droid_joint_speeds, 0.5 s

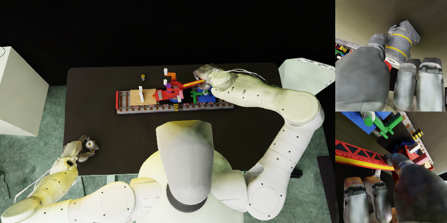R joints 118 -35 -44 96 -68 0 -22, 516 -116 184, 3 17 -98, -100 -7 -4, 13, tips -28 -86 195, -26 -105 196, -15 -76 99, 4 -80 92, 22 -87 79. L joints 87 -100 -47 100 -81 -29 7, 275 438 39, 21 -45 -87, 90 44 -1, 42, tips -38 80 197, -36 131 196, -12 79 97, 5 80 91, 24 86 80. Camera 3 52 1301, 32 -1 -95, -7 -100 -1

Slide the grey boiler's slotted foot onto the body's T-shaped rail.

[0.00, 0.00, 0.00, 0.00, 0.00, 0.00, 0.00, 0.96, 0.000, 0.000, 0.000, 0.000, 0.000, 0.000, 0.000, 0.000, 0.000, 0.000, 0.000, 0.000, 0.000, 0.000, 0.000, 0.01, -0.27, 0.27, 0.28, -0.17, 0.31, -0.05, 0.71, 0.000, 0.000, 0.000, 0.000, 0.000, 0.000, 0.000, 0.000, 0.000, 0.000, 0.000, 0.000, 0.000, 0.000, 0.000]
